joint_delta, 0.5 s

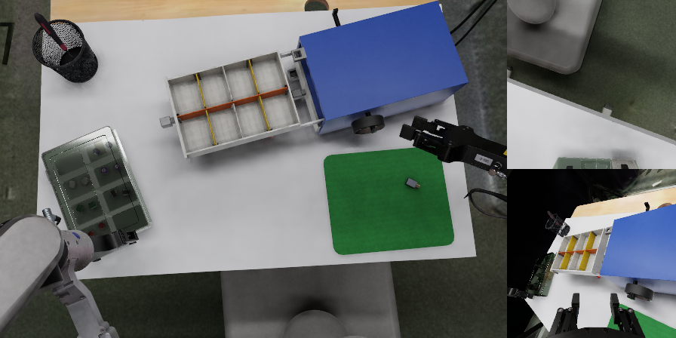R joints 20 81 -56 -127 102 4 1, 355 -100 203, 52 74 -42, 41 -65 -64, 39. L joints -85 95 122 -118 46 -32 -45, 216 384 60, 3 -7 -100, -36 93 -7, 60. Camera 204 146 816, 17 -1 -98, -6 -100 0

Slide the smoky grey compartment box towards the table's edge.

R500500500500500500500502 L511490516497521521516501
